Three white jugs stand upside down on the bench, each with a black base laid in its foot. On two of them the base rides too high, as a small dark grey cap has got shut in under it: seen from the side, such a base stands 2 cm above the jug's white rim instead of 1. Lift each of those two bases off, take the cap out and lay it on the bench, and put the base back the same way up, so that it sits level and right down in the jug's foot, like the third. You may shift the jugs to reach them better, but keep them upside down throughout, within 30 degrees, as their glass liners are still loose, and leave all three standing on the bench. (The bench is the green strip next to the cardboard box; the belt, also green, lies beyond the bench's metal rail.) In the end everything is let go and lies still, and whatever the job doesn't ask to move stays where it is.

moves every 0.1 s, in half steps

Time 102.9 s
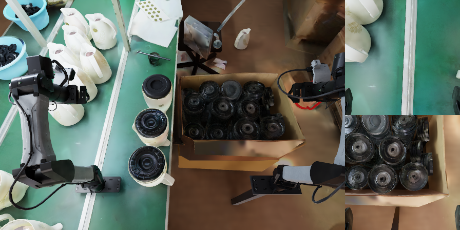C561 R625657360500587550600498502099 L404660361500589546600499501098

R485502500500500506500 L512502508500504500490
R470502502500502513500 L524502518500506500490
R439506503499504523493 L550504536500514500473
R411504503502506534493 L566506551500516500477
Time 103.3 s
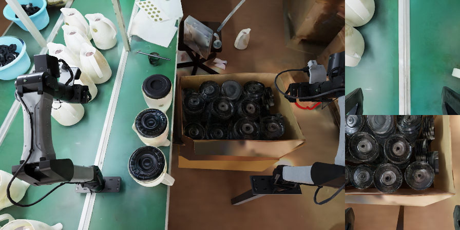C561 R620658361496587549600504502094 L410662364504590544600498494072

R389504502503510547490 L584502567502520501460
R375500498503512553493 L594494576504522501469
R368498494501514559490 L602490579506522502460
R369500492499516560493 L604492577504522501471
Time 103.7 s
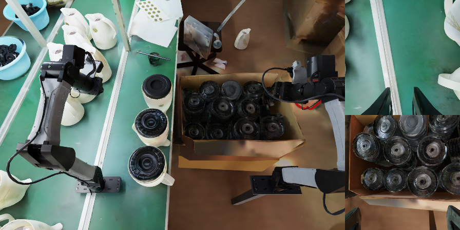C561 R600660363477583551596526501081 L426664375510591541597499478016

R369502490496518561490 L612492565504522501477
R369502490494516563493 L617494554504522499491
R372504489492516562490 L622494539504522499500
R374504487488516561492 L624494531504520499500
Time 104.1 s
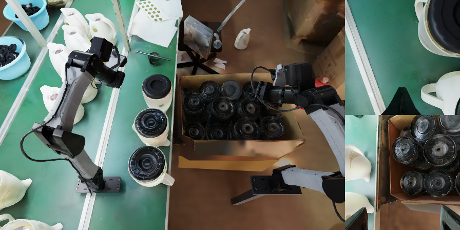C561 R578662364456571554584554499068 L447666383516591538593499462000

R375504484486516561490 L626494525504520499500
R379504485486516561493 L627496523504518499500
R381506485487516559490 L615496522502516499500
R385506486485516556493 L604496521502514499500
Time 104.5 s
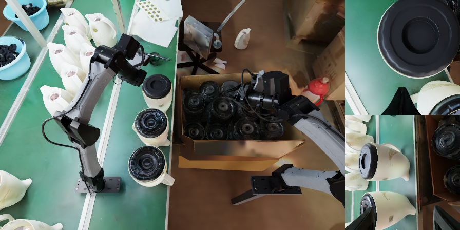C561 R555663364436554555563577497056 L468666386521591535586499450000

R390508490486516554490 L578496519504510499500
R392514497484518552493 L560496516504508499500
R394528506481518549490 L533492510
R395534510481518549493 L518490510
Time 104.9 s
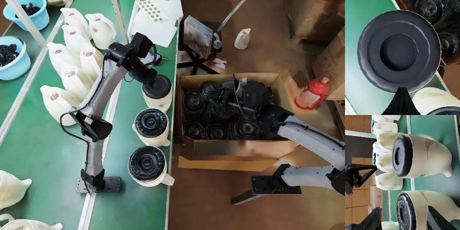C561 R535663364425533557536593495043 L477667387523592533584499445000

R397540523484516541492 L508492507
R399546530483514535495 L507492506
R406554543486512519500 L507494504
R413552547489510509500 L507494504
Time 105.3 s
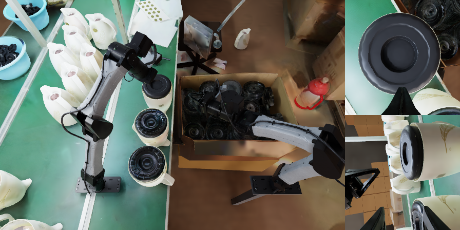C561 R517673369423525558521597487037 L477666388523591535584500445000

R430524546496508505500 L505498504
R444488540503506509500 L503500503
R466468523505504510500
R478464512506502508500
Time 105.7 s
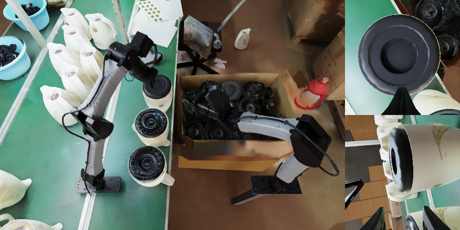C561 R511679374424526560521596484037 L477666388523591535584500446000

R484466506504502507500
R484466504504500507500
R486470504505500506500
R486470504505500506500
